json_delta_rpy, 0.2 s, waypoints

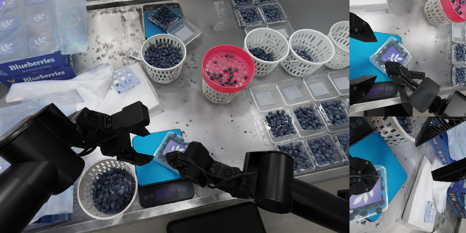R 315 216 96, 54 55 -64, 71 -70 -1, 0. L 339 277 189, 0 -50 -86, -100 0 0, 67. Camera 135 249 826, 40 -10 -91, -21 -98 1

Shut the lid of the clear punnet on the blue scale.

{"right": {"position": {"x": 0.0, "y": -1.1, "z": -0.1}, "rotation": {"roll": -0.3, "pitch": 0.1, "yaw": 0.1}}, "left": {"position": {"x": 0.3, "y": 0.0, "z": 0.0}, "rotation": {"roll": 0.1, "pitch": -0.1, "yaw": -0.1}, "grip": 0.66}}
